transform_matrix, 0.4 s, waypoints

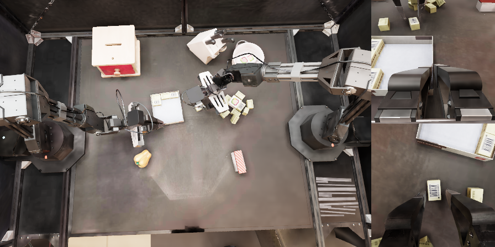R 120 -54 30, -16 39 -91, 91 41 2, 28. L 54 95 28, 10 -90 -42, -99 -11 1, 1. Camera -146 15 917, 22 -1 -98, -4 -100 0
right matrix: -0.379 0.912 -0.157 0.120 0.822 0.410 0.394 -0.054 0.424 0.020 -0.905 0.030; gripper: 0.028
left matrix: 0.057 -0.993 0.099 0.054 -0.421 -0.114 -0.900 0.095 0.905 0.010 -0.425 0.028; gripper: 0.001

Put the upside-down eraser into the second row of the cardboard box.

right matrix: -0.390 0.906 -0.166 0.118 0.820 0.424 0.385 -0.050 0.419 0.014 -0.908 0.023
left matrix: 0.058 -0.993 0.100 0.054 -0.418 -0.115 -0.901 0.096 0.906 0.010 -0.422 0.027; gripper: 0.000
